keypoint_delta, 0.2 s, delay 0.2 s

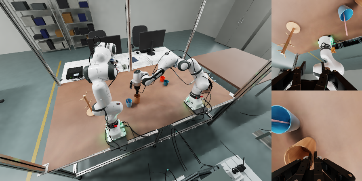R 17 980 904, -1 100 -2, -1 2 100, 9. L -286 667 837, -10 71 -69, 99 -1 -16, 48. Camera 1093, 0 71 71, 100 0 0

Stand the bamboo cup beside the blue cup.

R501502498495499463494500536 L500500500504500500496500501
